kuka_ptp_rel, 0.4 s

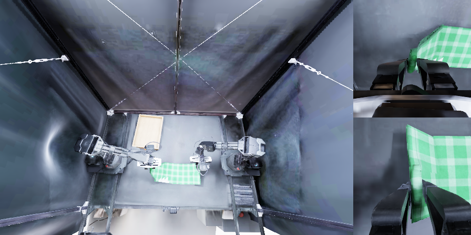R joints -14 1 40 41 64 -127, -61 -182 82, -59 1 -81, -1 100 2, 12. L joints -9 -6 24 0 71 -102, -61 159 153, -2 0 -100, 4 -100 0, 14. Camera -213 11 1245, 44 -2 -90, 2 -100 3

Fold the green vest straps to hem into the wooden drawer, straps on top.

R: PTP_REL {A1 -0.17, A2 -1.36, A3 -2.42, A4 -0.02, A5 1.19, A6 3.83}
R: GRIP(0.0)
L: PTP_REL {A1 2.46, A2 -2.15, A3 -2.83, A4 0.34, A5 5.23, A6 5.81}
L: GRIP(0.0)
